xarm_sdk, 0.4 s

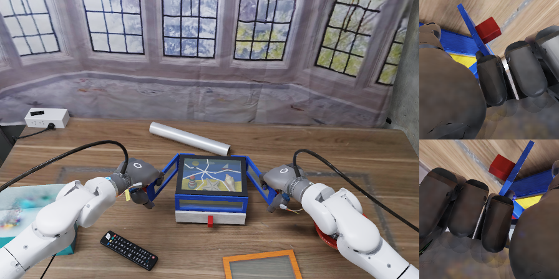R 567 -161 119, 20 -4 -98, -98 -10 -20, 54, tips -55 -129 238, -51 -196 238, -17 -140 136, 2 -141 135, 18 -144 125. L 576 168 117, 21 1 -98, 96 -17 20, 54, tips -66 133 229, -64 197 229, -28 144 137, -6 148 132, 11 152 128. Camera -40 31 918, 72 -2 -69, 0 -100 3
right.set_servo_cartesian([566.6, -161.5, 118.9, -168.7, -3.2, -84.7])
right.set_gripper_position(486)
right.move_thumb(-54.8, -128.7, 237.8)
right.move_index(-50.6, -195.5, 237.8)
right.move_middle(-16.7, -140.1, 135.6)
right.move_ring(2.2, -140.6, 134.7)
right.move_little(18.1, -144.3, 124.7)
left.set_servo_cartesian([576.2, 167.9, 117.0, 168.3, -2.8, 80.5])
left.set_gripper_position(480)
left.move_thumb(-65.8, 132.8, 229.5)
left.move_index(-64.3, 197.5, 229.2)
left.move_middle(-27.6, 143.8, 136.7)
left.move_ring(-6.2, 147.7, 132.5)
left.move_little(11.4, 151.5, 127.8)

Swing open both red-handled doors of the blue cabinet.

right.set_servo_cartesian([599.4, -208.3, 119.3, -168.9, -4.3, -88.0])
right.set_gripper_position(513)
right.move_index(-50.3, -194.9, 237.8)
left.set_servo_cartesian([613.3, 213.6, 120.0, 168.8, -4.0, 83.8])
left.set_gripper_position(501)
left.move_thumb(-65.5, 133.5, 229.4)
left.move_little(11.3, 151.6, 127.7)
